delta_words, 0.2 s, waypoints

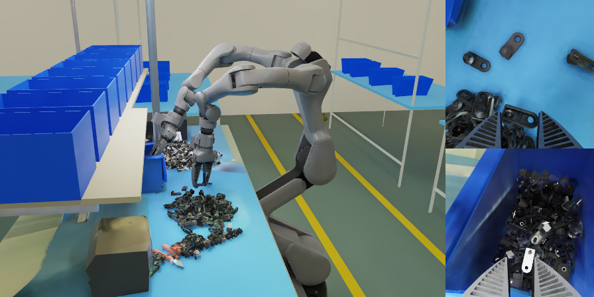R -329 699 1787, -48 82 -31, -44 8 90, 30. L -103 778 1673, -13 99 -5, 81 14 57, 45. Camera 841, 0 34 94, 100 0 0

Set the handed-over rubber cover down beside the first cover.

R right 54 up 6 away 26 tipaway 0 open 2 L up 19 away 27 tipaway 15 ccw 1 tipleft 5 close 11
